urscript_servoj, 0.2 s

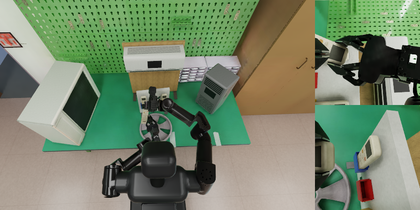R joints -74 -13 70 -75 -140 31 -70, 553 85 288, 37 30 -88, 6 -95 -30, 46. L joints -10 18 -53 -110 10 12 71, 483 65 275, 95 28 15, 29 -96 -4, 0. Camera -94 -1 1394, 52 0 -86, 0 -100 0
servoj([-1.2859, -0.2267, 1.2154, -1.3031, -2.4503, 0.5492, -1.2268]) # right
rq_move(145) # right
servoj([-0.1680, 0.3059, -0.9172, -1.9251, 0.1736, 0.2013, 1.2394]) # left
rq_move(255) # left

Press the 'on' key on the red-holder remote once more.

servoj([-1.3029, -0.2803, 1.2581, -1.4045, -2.3398, 0.4846, -1.1971]) # right
rq_move(251) # right
servoj([-0.1661, 0.2915, -0.9519, -1.8809, 0.1422, 0.1826, 1.2403]) # left
